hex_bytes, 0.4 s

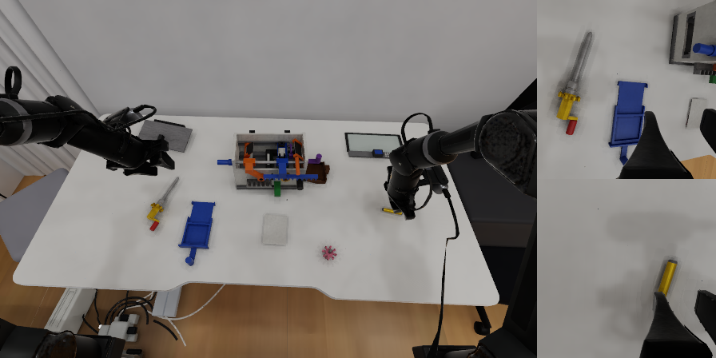R 344 631 330, 26 97 2, 6 0 -100, 29. L -244 488 351, 36 90 24, 92 -39 7, 42. Camera 684, 0 84 54, 100 0 0

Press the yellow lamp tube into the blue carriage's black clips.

800800800800800800B817FC7F07F47F17FE83997C
